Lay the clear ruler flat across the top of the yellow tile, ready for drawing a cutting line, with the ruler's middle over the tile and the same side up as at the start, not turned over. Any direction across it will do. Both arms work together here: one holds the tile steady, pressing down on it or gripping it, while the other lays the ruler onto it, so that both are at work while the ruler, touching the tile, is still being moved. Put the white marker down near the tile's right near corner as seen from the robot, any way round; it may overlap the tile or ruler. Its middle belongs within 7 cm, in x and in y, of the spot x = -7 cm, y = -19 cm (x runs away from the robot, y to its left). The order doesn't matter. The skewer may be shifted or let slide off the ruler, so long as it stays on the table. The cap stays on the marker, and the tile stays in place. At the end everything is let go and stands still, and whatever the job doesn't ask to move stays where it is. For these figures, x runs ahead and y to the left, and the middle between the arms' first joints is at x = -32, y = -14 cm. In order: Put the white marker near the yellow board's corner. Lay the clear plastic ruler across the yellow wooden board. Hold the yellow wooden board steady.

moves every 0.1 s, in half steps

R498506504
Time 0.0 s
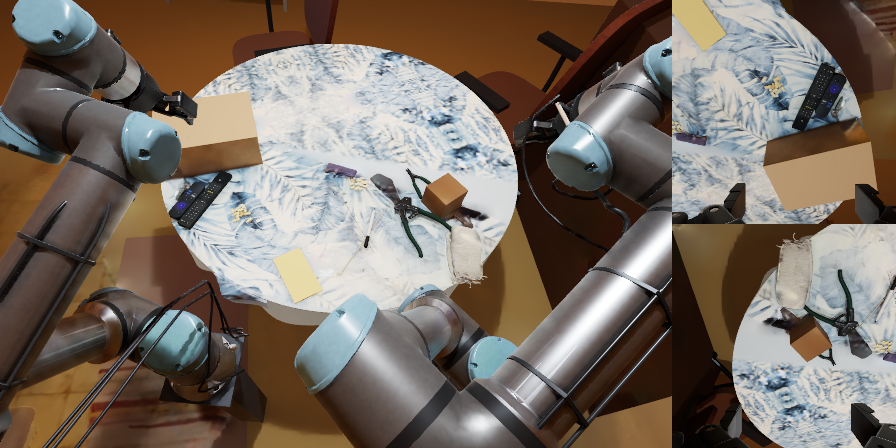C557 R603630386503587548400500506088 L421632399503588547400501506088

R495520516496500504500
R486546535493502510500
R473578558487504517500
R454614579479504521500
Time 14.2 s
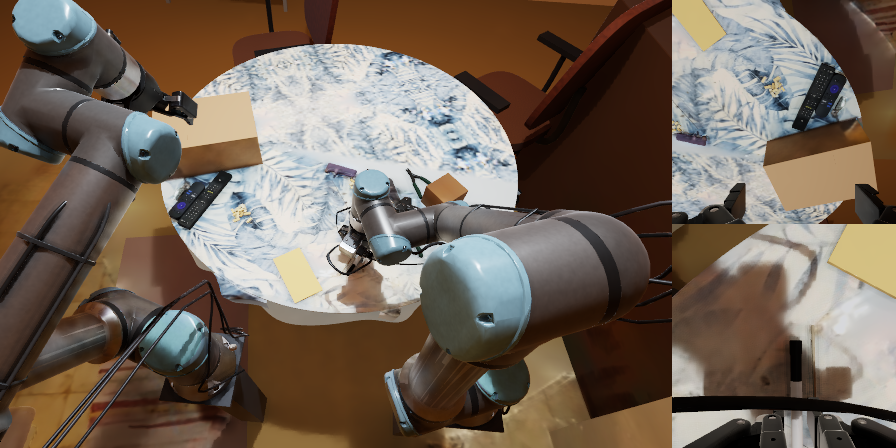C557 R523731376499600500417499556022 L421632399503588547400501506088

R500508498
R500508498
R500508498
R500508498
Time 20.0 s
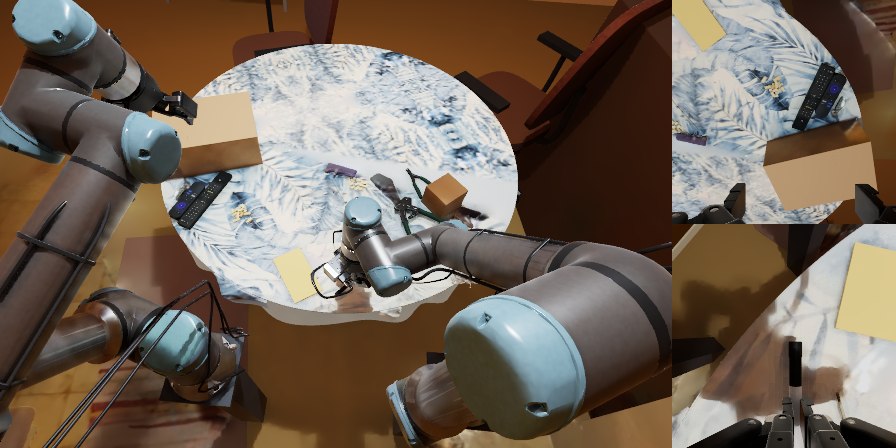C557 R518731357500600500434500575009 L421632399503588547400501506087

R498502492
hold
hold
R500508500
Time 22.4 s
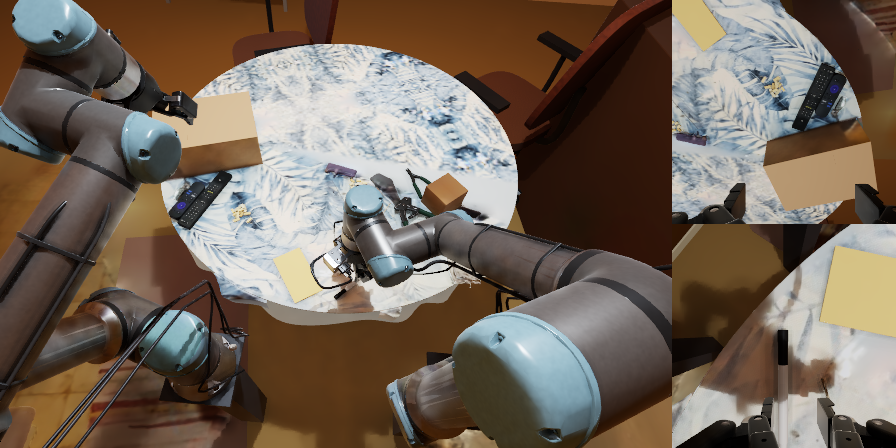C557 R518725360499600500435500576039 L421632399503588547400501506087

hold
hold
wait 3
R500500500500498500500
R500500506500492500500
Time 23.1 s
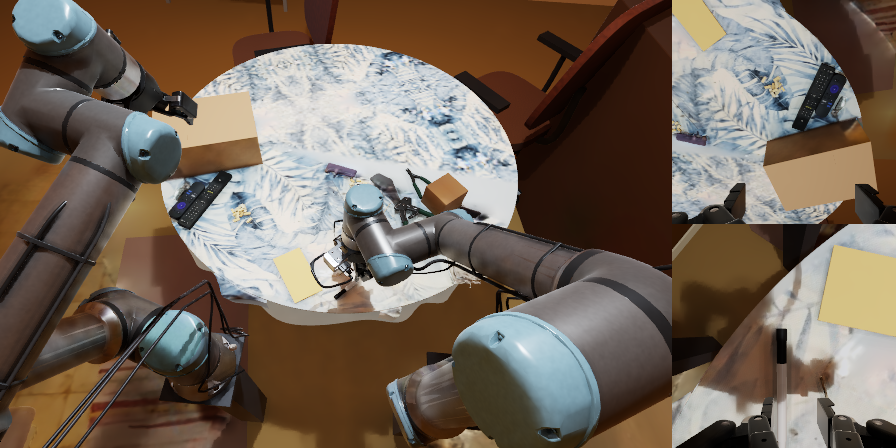C557 R518724360499600500435499576039 L421632399503588547400501506087

R501500514500484500500
R499502526500474500500
R498502538500464500500
R499502548500456500500
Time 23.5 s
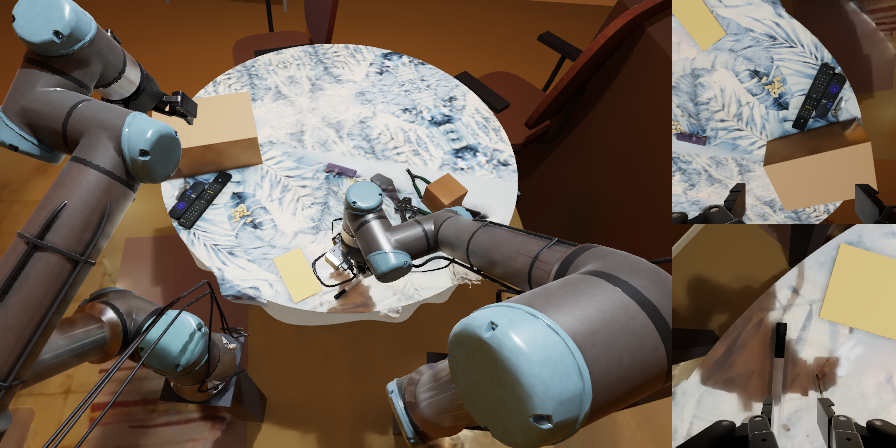C557 R518725363499600500428500569039 L421632399503588547400501506087

R499502558500446500500
R499504566500438500500
R502506574500432500500
R502508580500426500500
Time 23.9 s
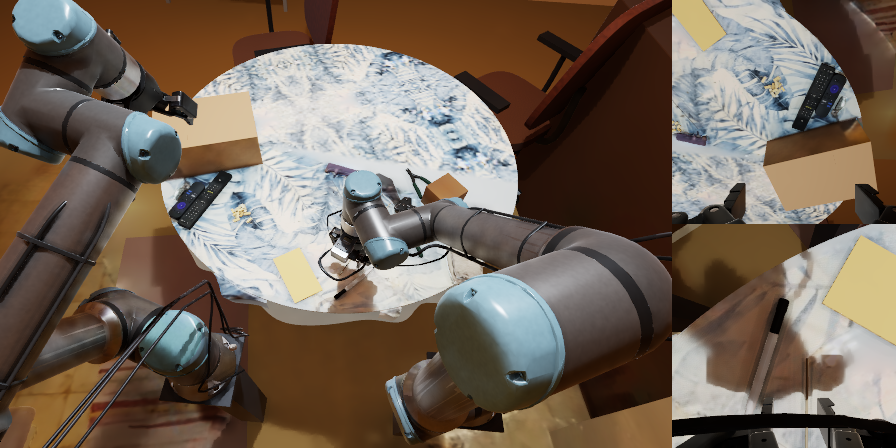C557 R518725370499600500413500549039 L421632399503588547400501506087

R505510586500422500500
R507512588500418500500
R509514590500418500500
R509514588500418500500
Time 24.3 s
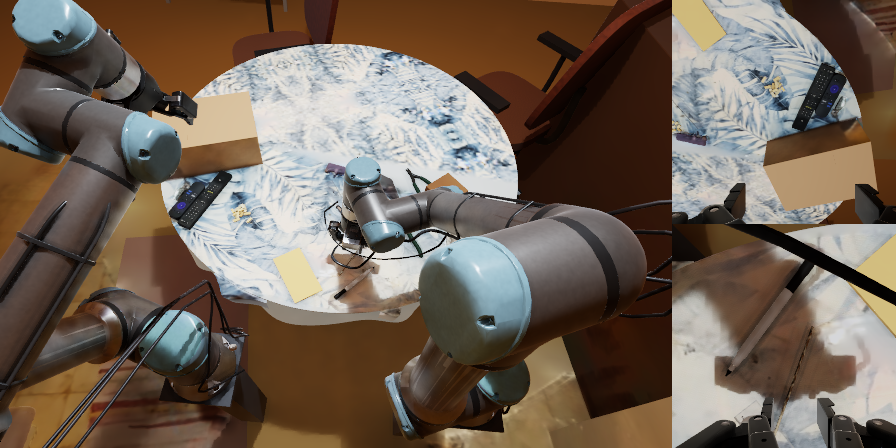C557 R518726379499600499402500522039 L421632399503588547400501506087

R511516586500420500500
R510516584500422500500
R512518579500428500500
R512516573500434500500
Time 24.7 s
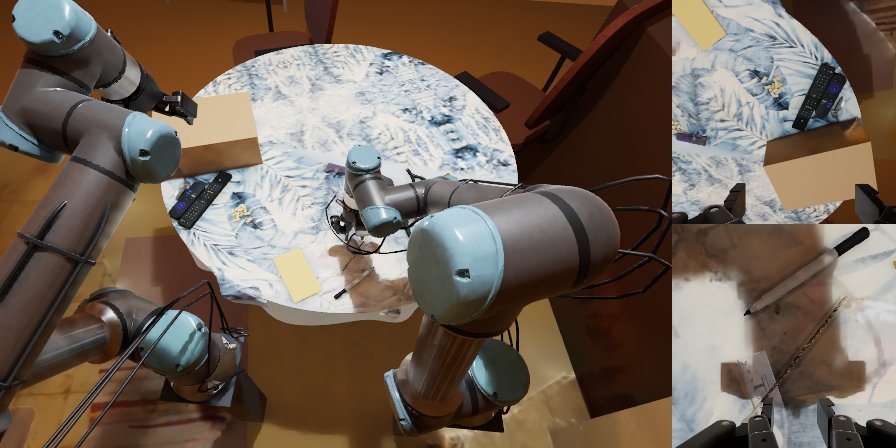C557 R520728390500600499401499489039 L421632399503588547400501506087

R511516565502440500500
R511514555502448500500
R510512544502458500500
R508508532500470500500
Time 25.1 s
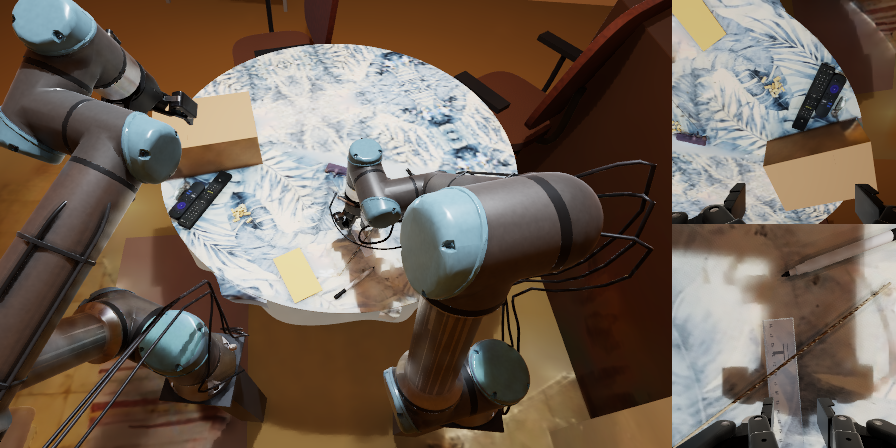C557 R521730398500600500407500463039 L421632399503588547400501506087

R505506520500482500500
R503502512500490500500
R500502506
hold
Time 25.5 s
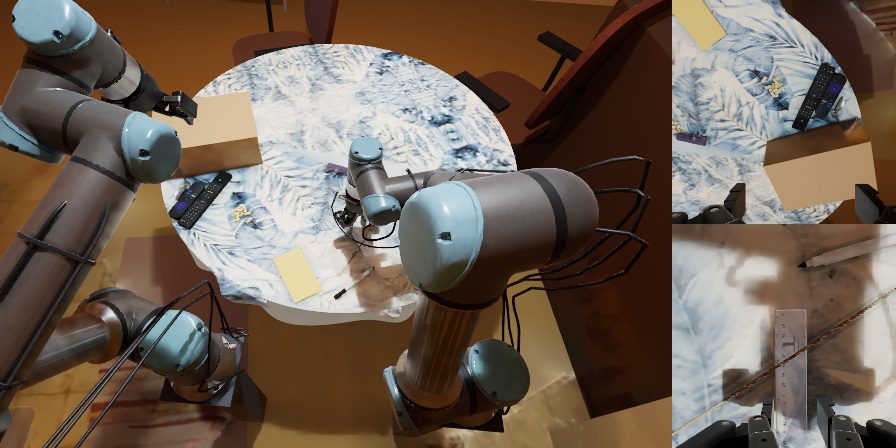C557 R521731399500600499409500458039 L421632399503588547400501506087

hold
hold
hold
hold
R500502500 L500500500500500500460
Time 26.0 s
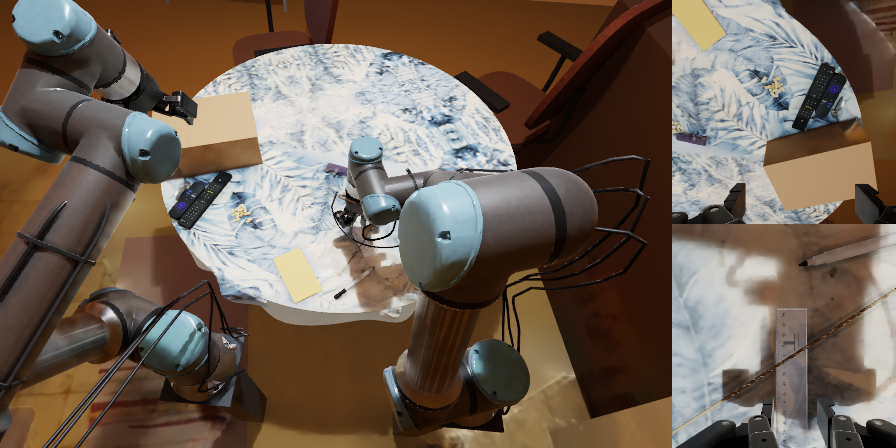C557 R521731400500600500409500458039 L421632399503588547400501506087

R500506502 L500500500500500500460
R500508502 L500500500500500500460
R502510502
R502512502 L500500500500500500460
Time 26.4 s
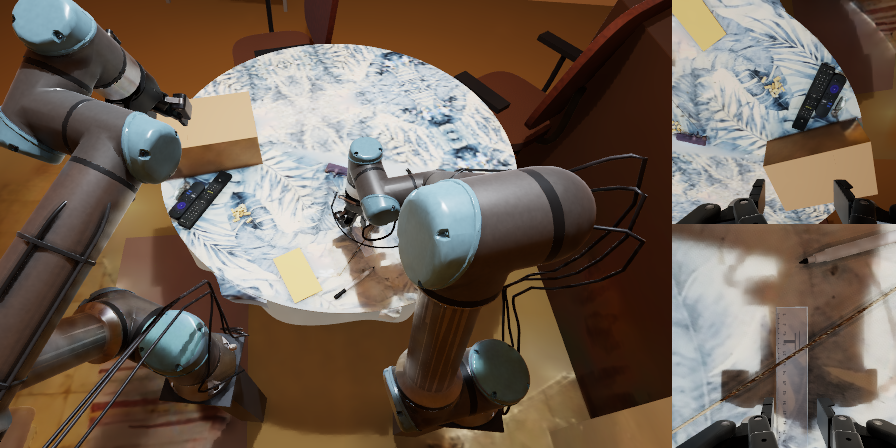C557 R521732400500600500409500458039 L421632399503588547400501506053

R502510502 L500500500500500500460
R502510500 L500500500500500500460
R500510498 L500500500500500500460
R500510498 L500500500500500500463
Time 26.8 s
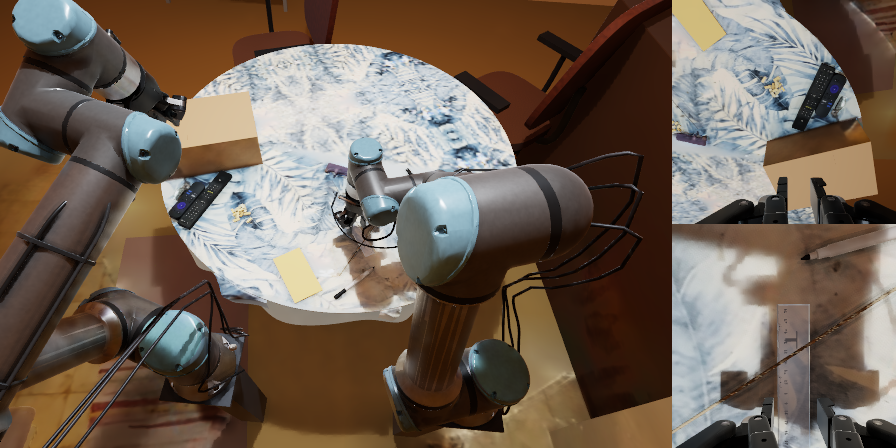C557 R521733400500600500409500458039 L421632399503588547400501506016

R500510498 L500500500500500500478
R500510498 L500500500500500500490
R502510498 L500500500500500500493
R502510496
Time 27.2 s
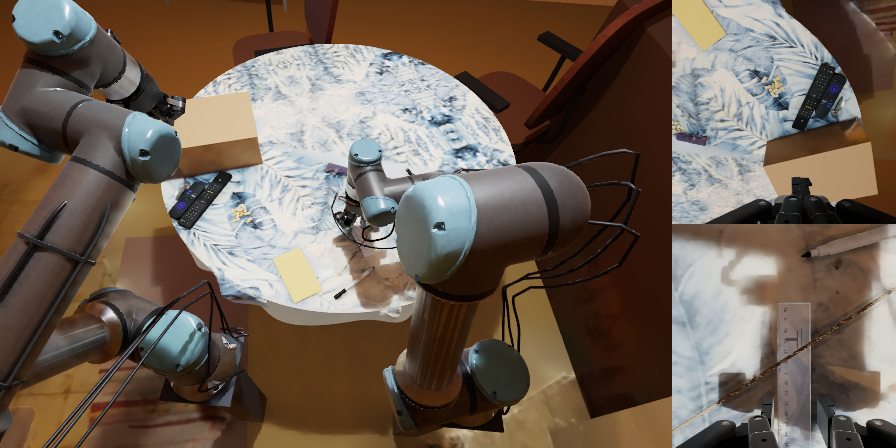C557 R521734401500600500409500458039 L421632399503588547400501506000

R502510496
R502510496
R502510498
R500508498
